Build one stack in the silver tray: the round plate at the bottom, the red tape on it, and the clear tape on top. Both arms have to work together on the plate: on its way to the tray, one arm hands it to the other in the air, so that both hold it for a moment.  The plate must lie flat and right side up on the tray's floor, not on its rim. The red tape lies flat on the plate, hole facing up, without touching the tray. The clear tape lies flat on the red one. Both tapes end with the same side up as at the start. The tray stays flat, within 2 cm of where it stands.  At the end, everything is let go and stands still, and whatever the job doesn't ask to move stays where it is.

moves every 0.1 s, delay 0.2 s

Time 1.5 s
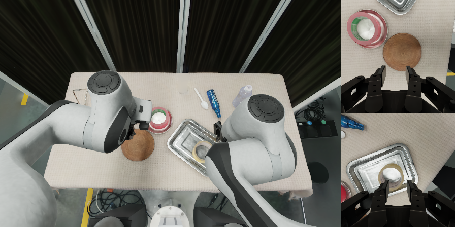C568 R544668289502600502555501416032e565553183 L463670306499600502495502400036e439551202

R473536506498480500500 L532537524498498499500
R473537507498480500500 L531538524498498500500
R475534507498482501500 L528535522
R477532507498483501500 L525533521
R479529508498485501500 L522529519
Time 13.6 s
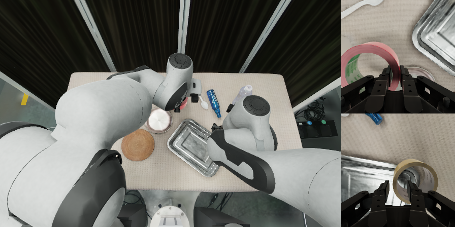C568 R553694301500600500589500455032e561553216 L505697342500600501498501400015e456570255

R496519502
R496520503
R496519505
R495519506
R495520507
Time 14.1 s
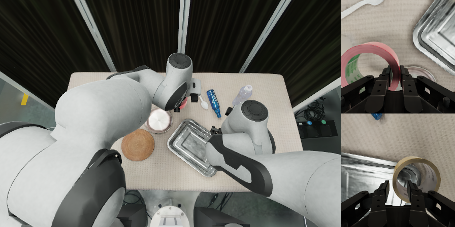C568 R553697299500600501589500455032e561553217 L505697342500600501498501400015e456570255

R495521507
R495521507
R495518507
R495515507
R495513507
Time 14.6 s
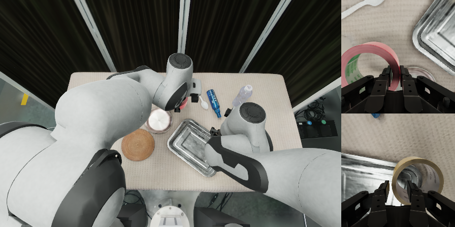C568 R553700299501600502589500455032e561553219 L506697342500600501498501400015e456570255

R495511507
R495511507
R496511506
R497509506
R498506505
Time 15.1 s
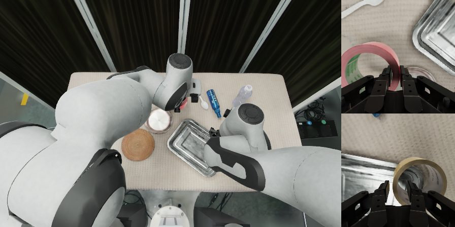C568 R552701299501600502589500455032e560554222 L506698342500600501498501400015e456570255

R499502504
R500499502
R501497500
R501496499500500500492
R501497498500499500492
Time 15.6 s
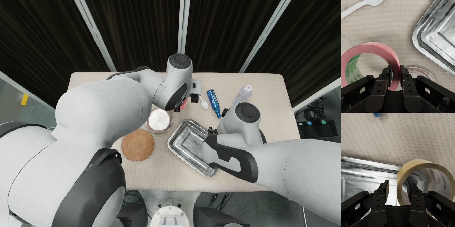C568 R552704301500600501589500454032e559555226 L506698342500600501498501400015e456570255

R501497498500499500493
R501497498
R501497498
R501497498
R501497498
R501497498
R501497498
R501497498
R501497498500500500476
R501497498500500500476
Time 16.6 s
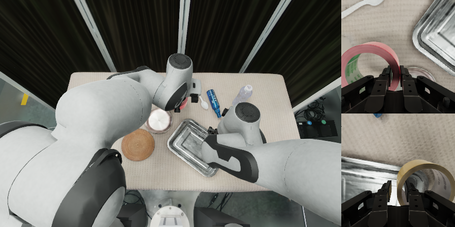C568 R552704301500600502589500454024e559555226 L506698342500600501498501400015e456570255

R501498498500500500477
R501500498500500500490
R501500498500500500490
R501500499500500500490
hold
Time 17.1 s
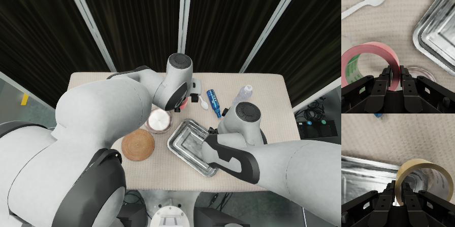C568 R552703301500600501589500455010e559555224 L506697342501600501498501400015e456570256

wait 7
R501491500 L503502505
R501481500 L506504510
R513474506 L508505515
R524470512 L510507517498500501490
R526476514 L509506513
R534486518 L508510511
